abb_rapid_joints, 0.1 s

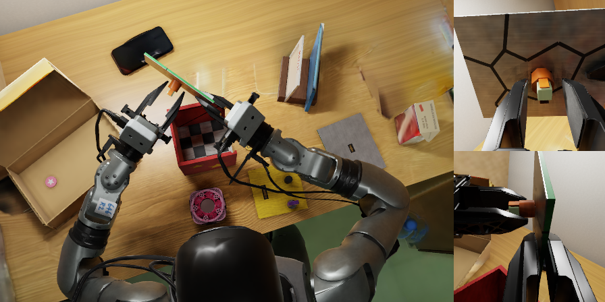R joints -48 -47 40 -27 54 12 -12, 331 14 225, 68 73 5, 72 -68 14, 4. L joints -31 50 -14 -22 -35 7 -13, 349 66 230, 70 -70 14, -64 -71 -30, 26. Camera 97 10 942, 19 -3 -98, -15 -99 0
T_ROB_R: MoveAbsJ [-48.3,-47.2,40.0,-27.0,53.9,12.0,-12.2], vmax, fine, tool0;
T_ROB_R: g_MoveTo 4.0;
T_ROB_L: MoveAbsJ [-30.7,50.3,-14.2,-22.3,-35.2,7.0,-13.4], vmax, fine, tool0;
T_ROB_L: g_MoveTo 25.8;

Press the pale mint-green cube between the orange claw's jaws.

T_ROB_R: MoveAbsJ [-48.1,-47.4,39.6,-26.6,54.0,12.1,-13.1], vmax, fine, tool0;
T_ROB_R: g_MoveTo 0.0;
T_ROB_L: MoveAbsJ [-31.2,50.1,-14.3,-22.1,-35.3,7.5,-13.3], vmax, fine, tool0;
T_ROB_L: g_MoveTo 26.8;
